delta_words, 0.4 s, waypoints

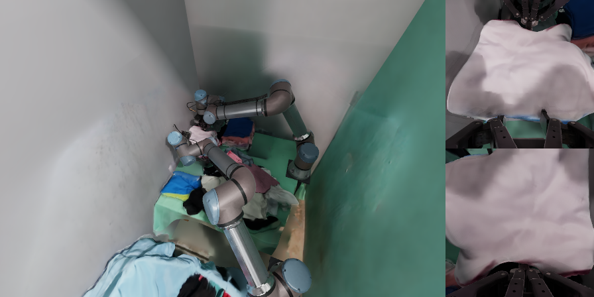R -141 968 1025, 1 100 0, -87 0 50, 0. L -213 981 844, 15 87 47, 96 0 -30, 55. Camera 1101, 0 75 66, 100 0 0

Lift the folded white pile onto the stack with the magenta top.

R right 6 down 2 away 8 tipaway 0 L left 1 near 12 tipaway 0 open 1
